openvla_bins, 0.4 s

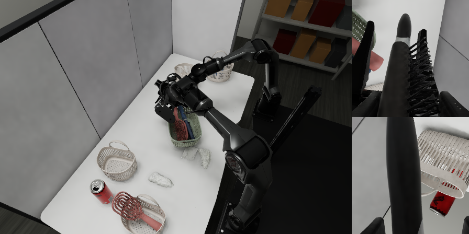R -61 -50 919, -72 69 11, 69 71 11, 50. L -33 -80 823, -27 2 96, -79 -58 -20, 38. Camera 897, 0 -61 -79

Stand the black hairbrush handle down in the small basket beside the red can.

142 115 126 133 125 128 127 127 127 127 128 128 132 0
